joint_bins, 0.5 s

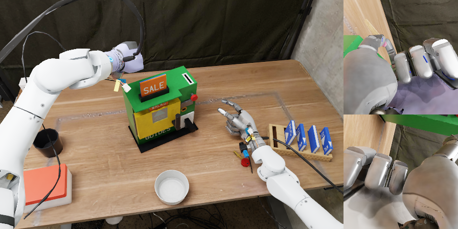R joints -51 -28 -21 -75 36 15 -3, 641 -208 116, 53 85 7, -75 42 52, 95, tips -76 -106 229, -77 -221 229, -30 -142 132, -9 -145 129, 10 -152 121. L joints -3 45 43 -91 76 -45 -21, 711 137 303, 65 39 -65, 59 -80 11, 0, tips -47 168 208, -49 177 211, -24 157 120, -4 160 116, 15 166 107. Camera 35 94 876, 62 -11 -77, -18 -98 0

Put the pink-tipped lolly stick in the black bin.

128 128 128 128 128 128 128 255 128 128 128 128 128 128 128 128 128 128 128 128 128 128 128 144 147 119 129 122 135 136 0 128 128 128 128 128 128 128 128 128 128 128 128 128 128 128
